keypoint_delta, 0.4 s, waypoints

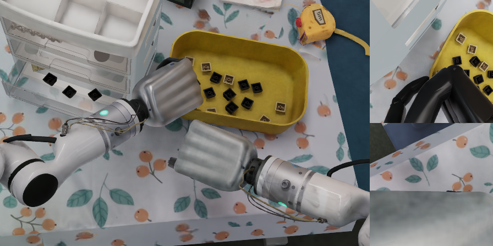R 113 803 288, -7 100 3, -95 -8 30, 14, tips -9 99 109, -27 114 136, -27 80 81, -39 88 64, -56 85 55. L 65 818 430, 4 92 38, 92 -19 35, 2, tips 2 100 106, 23 107 136, 24 80 83, 37 88 66, 53 88 56. Camera 866, 10 90 41, 99 -11 0

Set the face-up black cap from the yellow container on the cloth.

R472531488512498500526504487t500500500i500501500 L500500500496501499504499502t500500500
